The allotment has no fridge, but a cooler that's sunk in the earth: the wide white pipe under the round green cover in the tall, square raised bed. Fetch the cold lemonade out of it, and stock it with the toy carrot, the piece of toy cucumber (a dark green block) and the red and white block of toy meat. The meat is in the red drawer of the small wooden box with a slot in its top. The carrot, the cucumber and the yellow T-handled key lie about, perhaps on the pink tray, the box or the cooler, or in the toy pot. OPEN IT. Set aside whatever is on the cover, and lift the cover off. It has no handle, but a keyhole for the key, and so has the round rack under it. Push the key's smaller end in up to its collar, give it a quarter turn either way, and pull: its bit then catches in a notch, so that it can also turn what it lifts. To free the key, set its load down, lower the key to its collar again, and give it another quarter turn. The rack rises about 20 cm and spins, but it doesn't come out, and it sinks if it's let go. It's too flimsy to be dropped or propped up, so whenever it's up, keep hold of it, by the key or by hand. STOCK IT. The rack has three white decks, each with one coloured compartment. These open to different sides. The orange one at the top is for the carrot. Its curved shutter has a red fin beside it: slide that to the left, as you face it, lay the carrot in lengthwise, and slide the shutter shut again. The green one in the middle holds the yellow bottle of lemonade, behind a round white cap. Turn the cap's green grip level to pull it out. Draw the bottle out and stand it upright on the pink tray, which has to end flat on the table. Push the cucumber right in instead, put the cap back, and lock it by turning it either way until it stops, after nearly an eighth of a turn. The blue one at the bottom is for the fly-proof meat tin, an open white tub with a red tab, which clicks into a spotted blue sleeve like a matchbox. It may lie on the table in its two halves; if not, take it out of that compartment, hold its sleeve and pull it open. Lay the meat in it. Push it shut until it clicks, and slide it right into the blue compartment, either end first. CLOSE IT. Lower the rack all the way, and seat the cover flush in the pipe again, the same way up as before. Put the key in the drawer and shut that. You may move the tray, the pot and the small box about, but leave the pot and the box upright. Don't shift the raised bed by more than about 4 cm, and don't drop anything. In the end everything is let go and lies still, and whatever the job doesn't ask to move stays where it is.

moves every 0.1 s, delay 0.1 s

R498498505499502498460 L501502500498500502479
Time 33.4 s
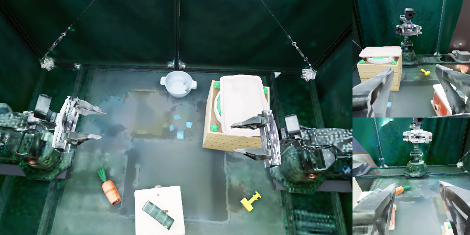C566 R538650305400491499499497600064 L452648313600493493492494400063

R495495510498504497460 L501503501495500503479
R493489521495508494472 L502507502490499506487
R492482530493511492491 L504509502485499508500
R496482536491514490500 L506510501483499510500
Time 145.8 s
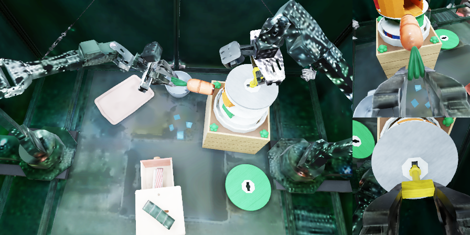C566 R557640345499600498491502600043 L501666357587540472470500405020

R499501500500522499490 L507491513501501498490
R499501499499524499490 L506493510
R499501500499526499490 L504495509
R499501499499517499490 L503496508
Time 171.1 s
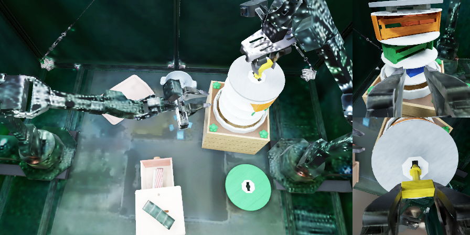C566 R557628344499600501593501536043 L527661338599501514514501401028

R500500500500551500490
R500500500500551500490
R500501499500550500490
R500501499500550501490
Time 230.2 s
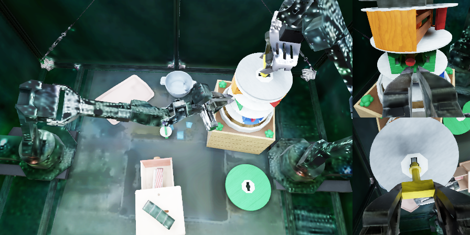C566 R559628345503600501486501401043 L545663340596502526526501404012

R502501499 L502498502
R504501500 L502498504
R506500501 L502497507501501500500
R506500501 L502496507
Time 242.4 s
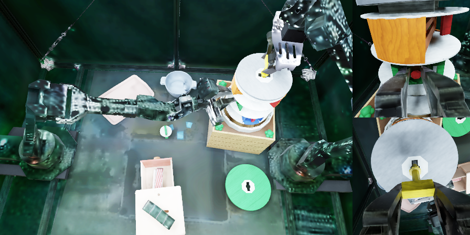C566 R561628345503600500488501401043 L549662343597501524524502403016

L490499493499498501490
L490499493
L492499494499498500490
L493499495
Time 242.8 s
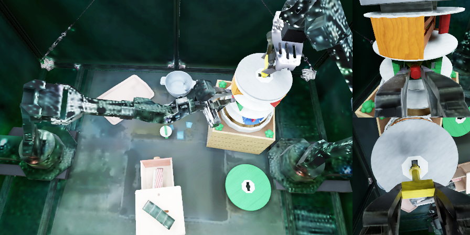C566 R561628345503600500488501401043 L547662342596501527527502404016

L495499495
L496500496
L497499495
L497498496
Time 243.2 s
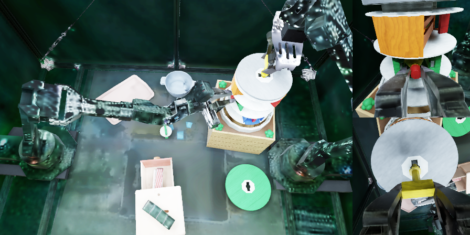C566 R561628345503600500488501401043 L546662342596501528528501404016

L497499497
L498498497
L499500497
L500499498
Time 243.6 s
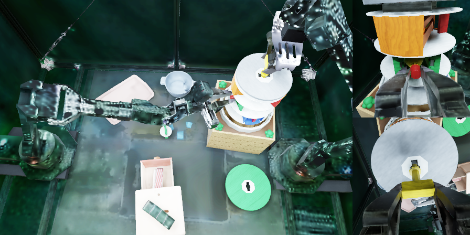C566 R561628345503600500488501401043 L545662341596501528528501404016

hold
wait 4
L500499499500500500514
L500500500500500500509
L500499499500500500506
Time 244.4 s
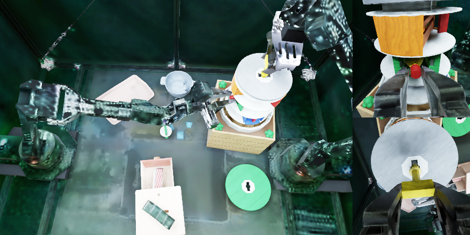C566 R561628345503600500488501401043 L545662341596502528528501404021

hold
hold
L500498499
L501498500
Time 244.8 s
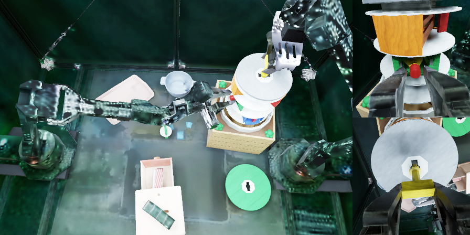C566 R561628345503600500488501401043 L545662341596502528528501404024

L502499502
L503500502
L505499501
L505499502
L505502502
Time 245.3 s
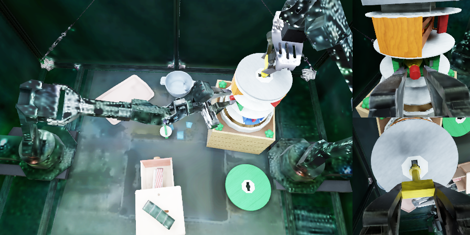C566 R561628345503600500488501401043 L545661341596502528528501404024

L504503502
L504505502
L503505502
L503504502
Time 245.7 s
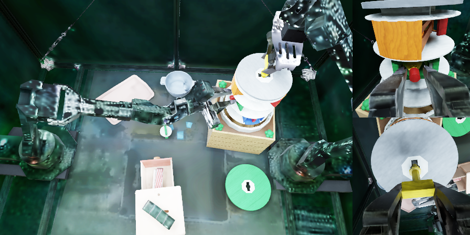C566 R561628345503600500488501401043 L546661341596502528528501404024

L502503501
L501502502
L501502501500500501476
L500500501501500500476
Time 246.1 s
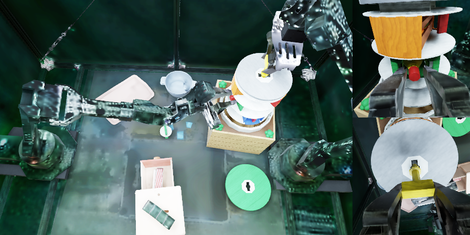C566 R561628345503600500488501401043 L546662341596502528527501404020

L500499502500500500485
L500499501500500500485
L499499502500499500485
hold
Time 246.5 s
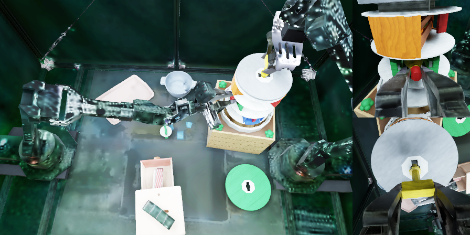C566 R561628345503600500488501401043 L547662341596502527527501404016

hold
hold
hold
hold
hold
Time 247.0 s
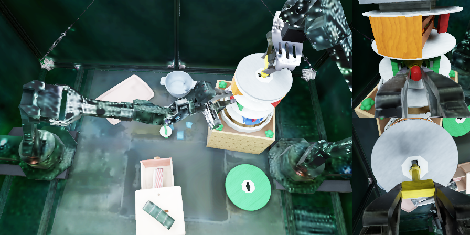C566 R561628345503600500488501401043 L547662341596502528528501404016

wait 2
L498500500
L498498498
L495498498
L492497495
L488497494
L486496494
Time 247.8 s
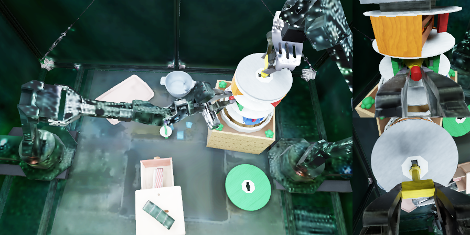C566 R561628345503600500488501401043 L545662341596502528528501404016

L485496492
L484497493
L484497492
L484497492
